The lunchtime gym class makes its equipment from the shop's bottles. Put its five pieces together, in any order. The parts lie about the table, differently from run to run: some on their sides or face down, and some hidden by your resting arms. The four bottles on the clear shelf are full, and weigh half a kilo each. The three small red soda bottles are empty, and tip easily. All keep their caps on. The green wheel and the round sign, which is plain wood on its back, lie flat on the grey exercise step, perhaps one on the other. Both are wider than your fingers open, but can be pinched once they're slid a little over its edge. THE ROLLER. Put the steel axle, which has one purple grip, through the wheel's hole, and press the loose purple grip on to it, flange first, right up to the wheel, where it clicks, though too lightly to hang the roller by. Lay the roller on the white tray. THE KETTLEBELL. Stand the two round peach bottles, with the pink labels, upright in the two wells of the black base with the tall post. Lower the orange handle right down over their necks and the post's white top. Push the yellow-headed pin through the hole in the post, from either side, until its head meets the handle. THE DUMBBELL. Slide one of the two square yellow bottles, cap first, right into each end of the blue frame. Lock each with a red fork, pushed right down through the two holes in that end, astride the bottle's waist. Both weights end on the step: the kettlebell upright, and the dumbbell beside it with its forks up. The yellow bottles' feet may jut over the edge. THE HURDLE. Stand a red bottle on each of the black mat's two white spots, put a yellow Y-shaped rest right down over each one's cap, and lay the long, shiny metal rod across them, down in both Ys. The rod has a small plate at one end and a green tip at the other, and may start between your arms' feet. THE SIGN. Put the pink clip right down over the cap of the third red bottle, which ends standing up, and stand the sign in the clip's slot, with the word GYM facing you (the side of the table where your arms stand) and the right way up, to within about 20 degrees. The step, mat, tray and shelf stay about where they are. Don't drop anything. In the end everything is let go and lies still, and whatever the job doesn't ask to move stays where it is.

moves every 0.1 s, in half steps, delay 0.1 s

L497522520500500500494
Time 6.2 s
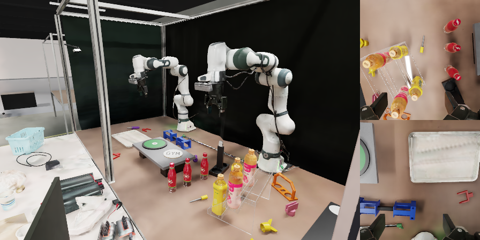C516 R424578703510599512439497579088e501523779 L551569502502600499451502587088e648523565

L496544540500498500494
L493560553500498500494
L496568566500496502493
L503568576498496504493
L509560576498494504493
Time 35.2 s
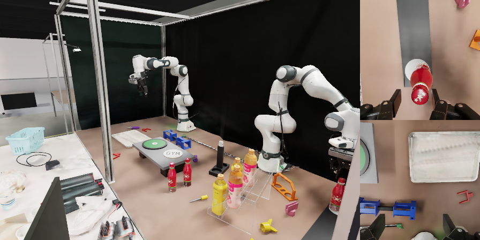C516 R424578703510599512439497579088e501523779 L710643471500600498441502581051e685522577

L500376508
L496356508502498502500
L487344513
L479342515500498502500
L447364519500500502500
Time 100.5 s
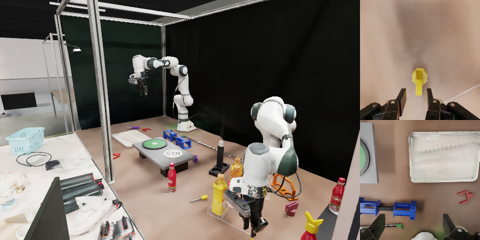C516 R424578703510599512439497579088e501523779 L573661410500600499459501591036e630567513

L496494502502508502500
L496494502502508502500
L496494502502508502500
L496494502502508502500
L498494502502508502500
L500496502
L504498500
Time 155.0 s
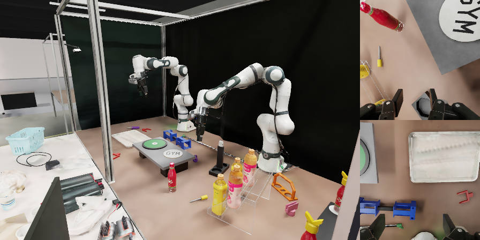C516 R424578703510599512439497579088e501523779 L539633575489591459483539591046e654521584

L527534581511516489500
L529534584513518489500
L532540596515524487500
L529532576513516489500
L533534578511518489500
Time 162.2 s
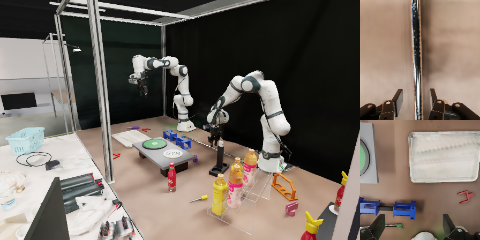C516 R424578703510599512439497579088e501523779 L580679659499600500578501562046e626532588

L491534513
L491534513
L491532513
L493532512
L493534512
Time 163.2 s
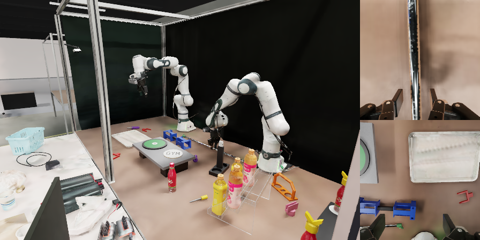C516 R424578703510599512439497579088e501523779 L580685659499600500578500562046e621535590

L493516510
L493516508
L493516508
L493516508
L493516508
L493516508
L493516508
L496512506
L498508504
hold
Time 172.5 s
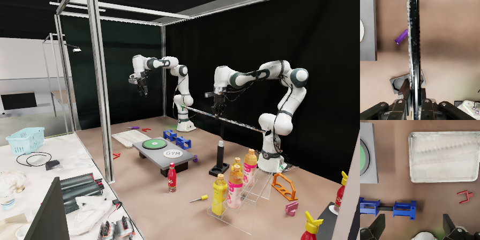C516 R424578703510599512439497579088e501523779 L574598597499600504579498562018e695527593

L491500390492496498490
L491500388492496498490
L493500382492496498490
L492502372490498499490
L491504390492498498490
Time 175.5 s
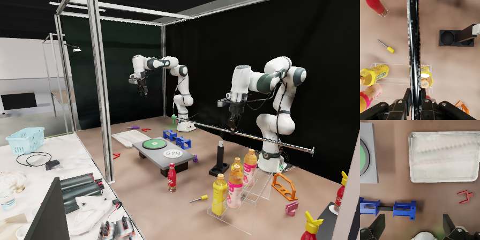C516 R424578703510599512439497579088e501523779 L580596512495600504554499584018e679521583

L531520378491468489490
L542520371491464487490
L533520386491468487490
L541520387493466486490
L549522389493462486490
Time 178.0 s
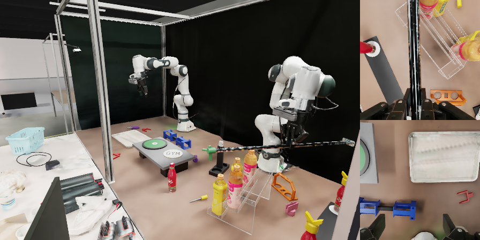C516 R424578703510599512439497579088e501523779 L633595464491600501470496595018e676521578

L586524405499470480490
L588526404499470480490
L596526400499470480490
L583526411501474480490
L585528409501474482490
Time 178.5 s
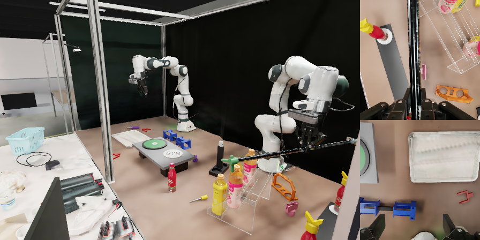C516 R424578703510599512439497579088e501523779 L646596456492600500459497591018e675521573

L586532407501474482490
L596534402501474484490
L579532413501478484490
L575546413501480486490
L571560412501480486490
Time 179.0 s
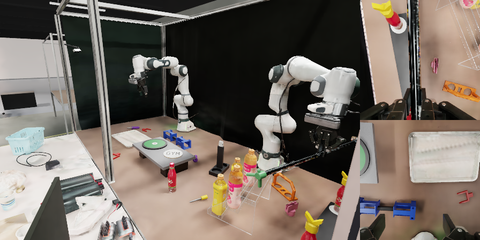C516 R424578703510599512439497579088e501523779 L658597447494600499449497586018e672521567

L575572409501482486490
L565592418503482486490
L552604431503484486490
L539596442503486486490
L531590452501490486490
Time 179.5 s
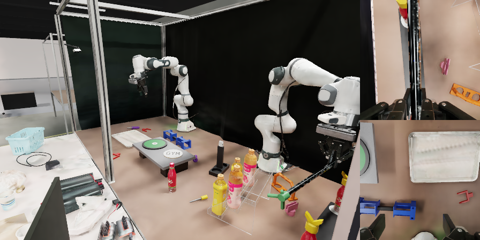C516 R424578703510599512439497579088e501523779 L665607439494600499441497581018e669522560

L530582462501490488490
L530570470501492488490
L530564474501492488490
L530560474501494488490
L530554474499494490490
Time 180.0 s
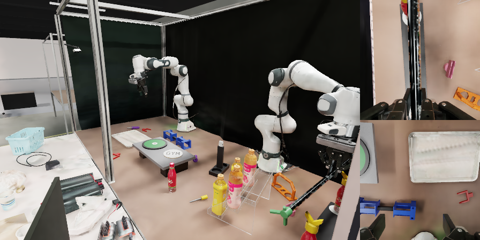C516 R424578703510599512439497579088e501523779 L665615437495600500440497580018e666523555

L530552474499494490490
L530552474501494488490
L533554476501494488490
L530550474501496488490
L530550474501496488490
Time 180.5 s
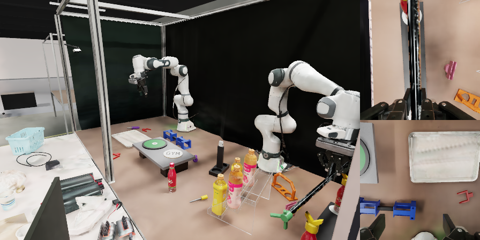C516 R424578703510599512439497579088e501523779 L665619437495600500439497579018e666523555

L530550474501496488490
L530546474501496488490
L530544474501496488490
L530540474499496488490
L530538474499496490490
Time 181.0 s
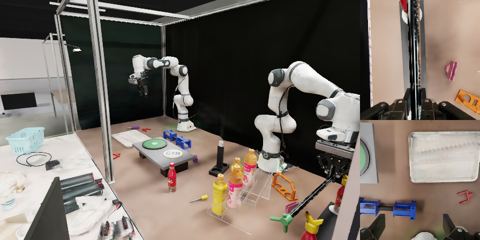C516 R424578703510599512439497579088e501523779 L665621437495600500439497579018e666523554

L531536476501496490490
L531534478501496490490
L533534478501496488490
L533534478501496488490
L531534478501496488490
L531534478501496488490
L531534478501496488490
L531534478501496488490
L531534478501496488490
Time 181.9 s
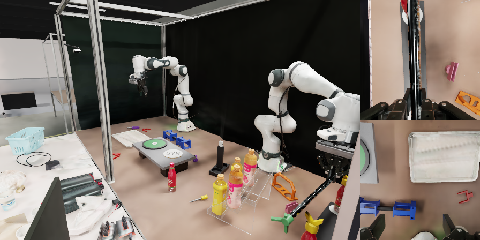C516 R424578703510599512439497579088e501523779 L665621437495600499439497579018e666524554

L529532478501498488490
L523526483501498490490
L515514487502500492490
L511502491502500494490
L509496491500500494490
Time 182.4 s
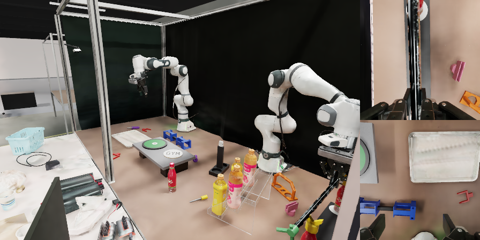C516 R424578703510599512439497579088e501523779 L668626435497600500437499578018e664524551

L509494491
L508494494
L508494494
L508496494
L508496494
L508496494
L508496494
L508496494
L508496496
L508498496
L506500498
L504500500
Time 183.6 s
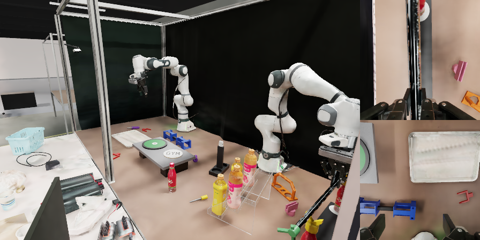C516 R424578703510599512439497579088e501523779 L668625434498600499437500578018e664525551

L504500502
L504500502
L504500502
L504500502
L504500502
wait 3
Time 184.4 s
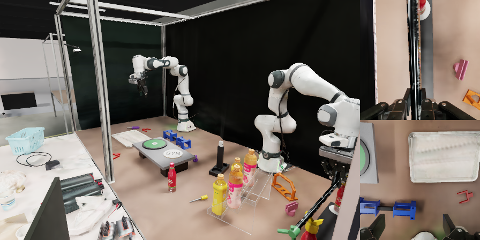C516 R424578703510599512439497579088e501523779 L669625434499600499438501578018e664525550

hold
hold
hold
hold
hold
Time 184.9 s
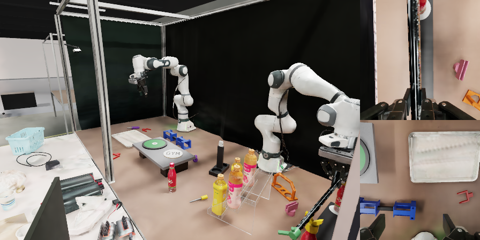C516 R424578703510599512439497579088e501523779 L669626434500600499437501578018e664525550

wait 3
L500506500
L500512500
L500518500
L500522500
L500524500
L500526498
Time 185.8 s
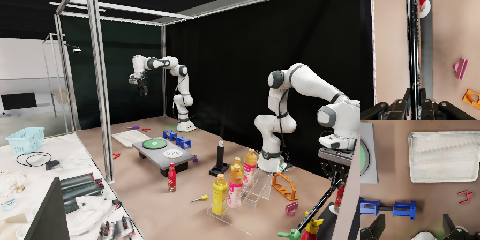C516 R424578703510599512439497579088e501523779 L669627434500600501437500578018e663525549

L498526498
L498528496
L498528496
L496530498
L496528500
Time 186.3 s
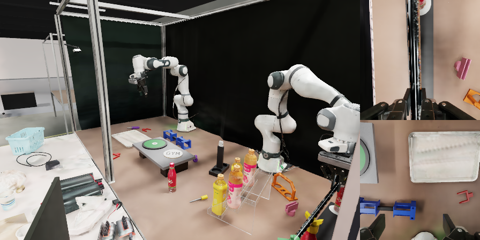C516 R424578703510599512439497579088e501523779 L669630434502600502437500578018e662526548

L496524500496500504490
L494520500496500506490
L494518500496500506490
L494518500494500506490
L494520498494500506490
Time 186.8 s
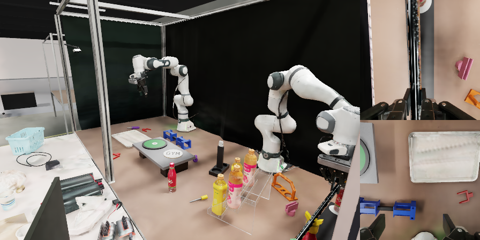C516 R424578703510599512439497579088e501523779 L670633434503600502437500578018e662526546

L494520500494500506490
L492520500496500506490
L492520500496500506490
L492520500494500506490
L492520500494500508490
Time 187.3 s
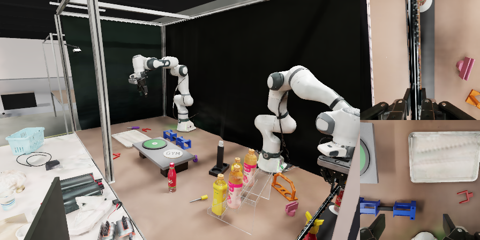C516 R424578703510599512439497579088e501523779 L670634434503600502437500578018e661526546

L492522500494500508490
L490518503496500508490
L490518503496500508490
L490518503496500508490
L490518503496500508490
L490518503496500508490
L490518503496500508490
L490518503496500508490
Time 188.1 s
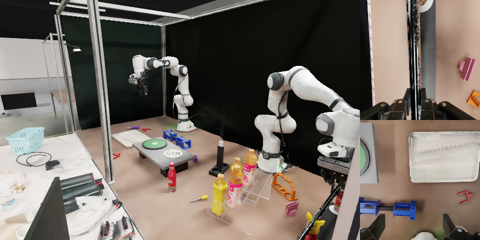C516 R424578703510599512439497579088e501523779 L670635434503600502437501578018e661527546

L492516504496502508490
L494510504498502506490
L498504502
hold
hold
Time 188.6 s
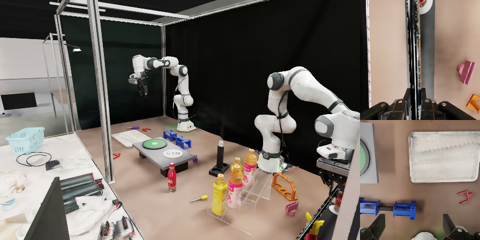C516 R424578703510599512439497579088e501523779 L669637434501600501436500577018e661527546

hold
L500498500498504502526
L500498500498502502526
L500496500498502502526
L498498502500502502519
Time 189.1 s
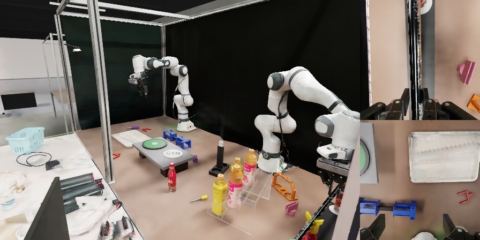C516 R424578703510599512439497579088e501523779 L669637434501600500437501578031e661527546

L498498504500502502507
L498498504
L498498504
L498498504
L498498504
L496498504
L496498504
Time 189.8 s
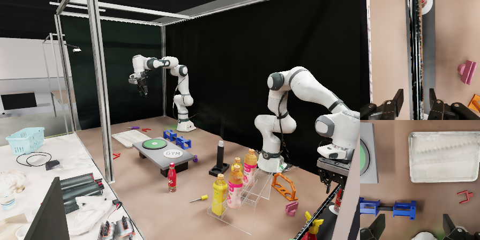C516 R424578703510599512439497579088e501523779 L669637434501600500437501578044e661527546

L496498504
L496490504
L496482504
L496466504
L496452506
L498428508
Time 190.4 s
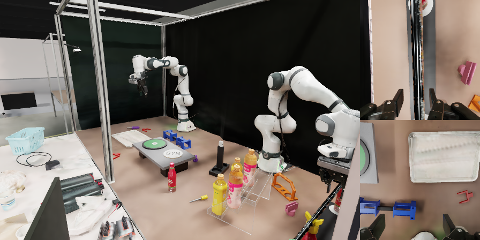C516 R424578703510599512439497579088e501523779 L669635433500600499438501578044e662526547

L499410510
L472400528
L445400543
L425426557502498496500
L418452561502496494500
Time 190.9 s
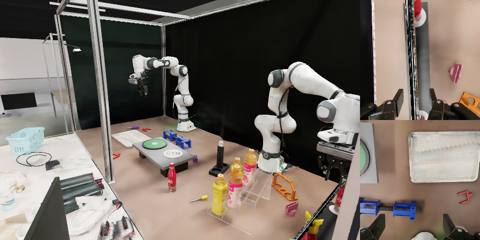C516 R424578703510599512439497579088e501523779 L663620434496600498439499579044e665524552

L420476565502494494500
L449496555502494492500
L451504557502494492500
L447504557500494492500
L436502560500494494500
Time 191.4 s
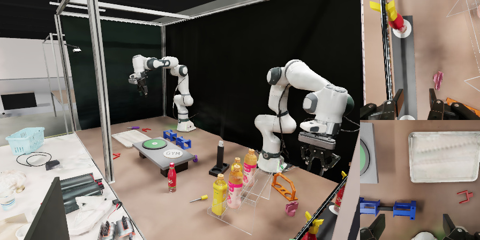C516 R424578703510599512439497579088e501523779 L648614442494600498439498579044e666522560

L451500551498496494500
L449502549496496494505
L447504549494494494505
L437504554494494494505
L451504545496494494500
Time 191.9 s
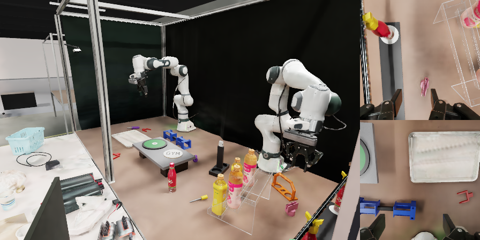C516 R424578703510599512439497579088e501523779 L634614449492600498439497579049e668521565

L449504547494496494500
L447504547494494494500
L437506550492494496500
L453506543494494494500
L451506545494494496500
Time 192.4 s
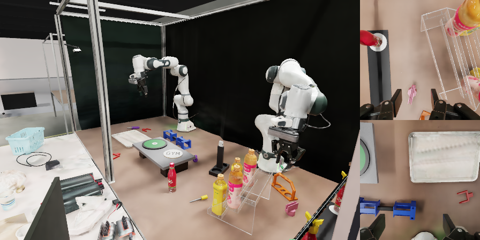C516 R424578703510599512439497579088e501523779 L621614456490599497439497579049e668521569

L447504545492494496500
L437504550492494498500
L451504543492494496500
L449504545492494498500
L445504545492494498500
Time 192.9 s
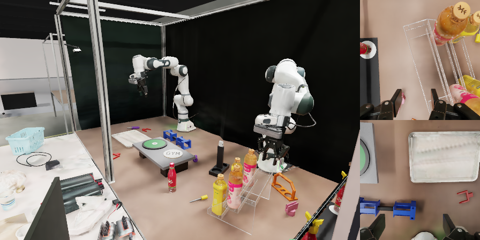C516 R424578703510599512439497579088e501523779 L608614463489599494439497579049e669520572

L435506548492494500500
L450506541494494500500
L447506543494494500505
L441504546492494502505
L429504550492492504505
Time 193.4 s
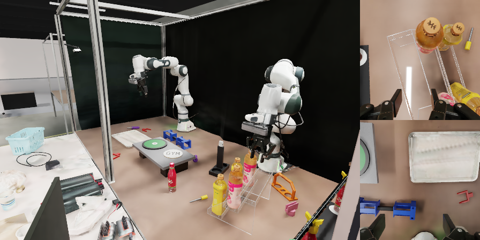C516 R424578703510599512439497579088e501523779 L596614470486599491439499579051e669520574

L445504543494494502500
L445504545494494504500
L441504546494494504500
L429504550492492506500
L445504545494492504500
